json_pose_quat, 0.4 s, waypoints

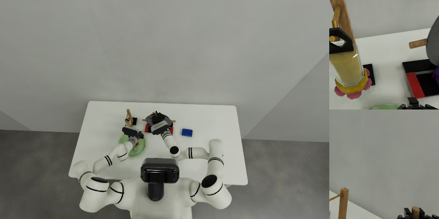R 489 19 245, 90 36 -27, 41 -90 18, 14. L 435 136 63, 67 -22 -71, -30 -95 0, 0. Camera -86 -41 1330, 49 0 -87, -2 -100 -1
{"right": {"position": [0.489, 0.019, 0.245], "rotation": [0.058, -0.765, -0.221, -0.602], "gripper": 0.014}, "left": {"position": [0.435, 0.136, 0.063], "rotation": [0.060, 0.914, -0.142, 0.377], "gripper": 0.000}}

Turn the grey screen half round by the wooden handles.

{"right": {"position": [0.492, 0.051, 0.236], "rotation": [-0.010, -0.731, -0.313, -0.606]}, "left": {"position": [0.429, 0.143, 0.070], "rotation": [0.060, 0.912, -0.145, 0.380]}}
